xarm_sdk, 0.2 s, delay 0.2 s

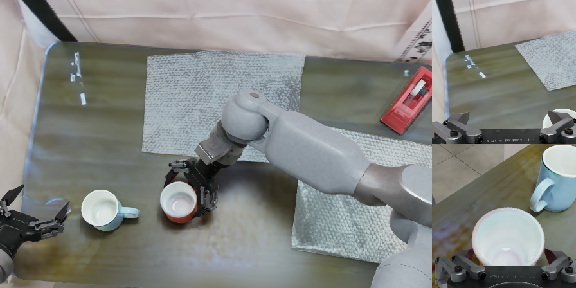R 316 87 57, -46 47 -75, 72 70 0, 93. L 298 349 166, 78 -21 -59, -27 -96 -1, 102. Camera 96 -14 1253, 29 2 -96, 7 -100 0
right.set_servo_cartesian([316.2, 87.0, 56.9, 180.0, -41.1, 134.2])
right.set_gripper_position(778)
left.set_servo_cartesian([297.8, 349.2, 166.4, -178.8, -53.7, -16.7])
left.set_gripper_position(850)

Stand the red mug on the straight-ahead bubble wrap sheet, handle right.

right.set_servo_cartesian([316.0, 88.6, 55.5, 179.6, -40.9, 134.2])
right.set_gripper_position(320)
